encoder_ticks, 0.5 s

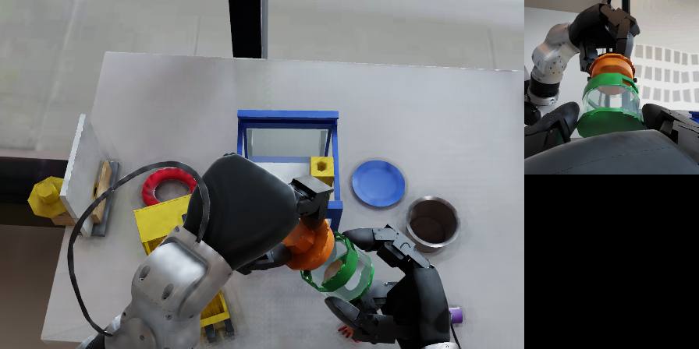R joints -7 -55 65 -16 54 -40 -35, 235 -71 166, 22 88 42, 97 -24 1, 57, tips -19 51 130, -21 118 124, -50 42 51. L joints -30 18 -34 -42 64 27 -48, 248 -22 221, 26 -39 -89, 57 -68 46, 25, tips -6 59 121, -2 94 123, 41 35 57. Camera 6 4 773, 49 1 -87, 1 -100 -1
1965,1418,2782,1863,2667,1591,1644,57,-19,51,130,-21,118,124,-50,42,51,1701,2249,1665,1567,2771,2352,1507,25,-6,59,121,-2,94,123,41,35,57

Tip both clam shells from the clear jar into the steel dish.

1965,1418,2782,1863,2667,1591,1644,40,-19,51,130,-21,118,124,-50,42,51,1701,2256,1666,1561,2771,2344,1502,0,-6,59,121,-2,95,123,41,35,57
